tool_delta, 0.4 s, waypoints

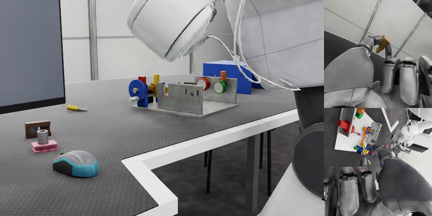R 148 -19 1417, 9 76 -65, 73 -49 -48, 29, tips -52 -78 196, -50 -116 196, -28 -79 94, -8 -80 88, 11 -86 81. L -57 -31 1190, -70 -53 48, 46 17 87, 16, tips -46 86 188, -46 113 190, -26 85 90, -5 87 85, 13 92 75. Camera 251, 0 20 98, 100 0 0

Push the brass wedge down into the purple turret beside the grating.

R500500500500500500502t500500500m500500500 L455524469506462488484t500499500i500500500
